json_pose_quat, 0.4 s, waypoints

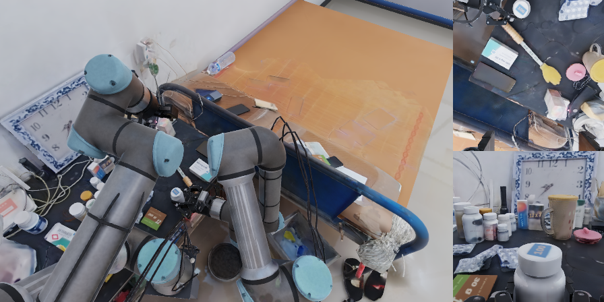R 271 252 237, 28 92 -26, 96 -29 0, 49. L 373 281 606, 46 0 -89, -1 100 -1, 88. Camera -120 29 1177, 56 4 -83, 10 -99 2
{"right": {"position": [0.271, 0.252, 0.237], "rotation": [0.362, -0.638, -0.472, -0.488], "gripper": 0.049}, "left": {"position": [0.373, 0.281, 0.606], "rotation": [0.238, -0.005, 0.971, -0.002], "gripper": 0.088}}

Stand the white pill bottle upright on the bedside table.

{"right": {"position": [0.270, 0.253, 0.233], "rotation": [0.362, -0.637, -0.473, -0.488], "gripper": 0.068}}
